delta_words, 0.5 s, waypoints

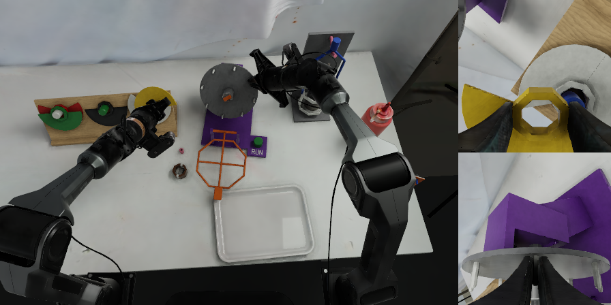R 63 686 527, -53 70 47, 52 71 -47, 5. L -208 717 453, 14 63 77, -79 54 -30, 42. Camera 871, -1 91 42, 100 1 0

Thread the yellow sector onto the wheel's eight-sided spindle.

R right 3 away 2 cw 1 close 5 L right 81 up 10 away 2 tipaway 3 cw 15 tipleft 20 close 12
